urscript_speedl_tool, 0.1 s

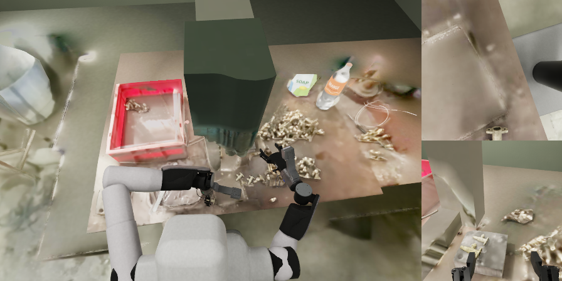R 261 912 465, -33 28 90, 94 -2 35, 70. L -17 1098 283, 8 100 -2, -21 -1 -98, 49. Camera 1134, -1 87 49, 100 1 0

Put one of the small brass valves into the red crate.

speedl(in_tool([0.000, 0.000, 0.000, 0.00, 0.00, 0.00]), a=5) # right
rq_move(0) # right
speedl(in_tool([-0.003, 0.000, 0.021, 0.00, 0.00, 0.00]), a=5) # left
rq_move(83) # left
